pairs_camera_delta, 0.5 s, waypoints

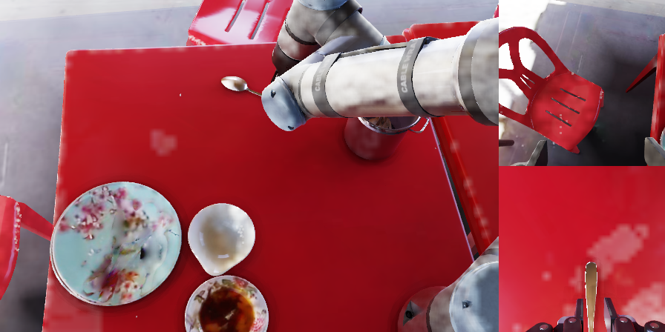R 54 -152 1031, -20 38 90, -41 80 -43, 23. L -564 26 464, -19 1 98, 94 -30 19, 87. Camera 875, 4 -46 -89

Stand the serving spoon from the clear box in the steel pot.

R: position x=-2 y=+8 z=+17 rotation rx=+0.1 ry=+0.2 rz=-0.1 grip=-1 | L: grip=+1
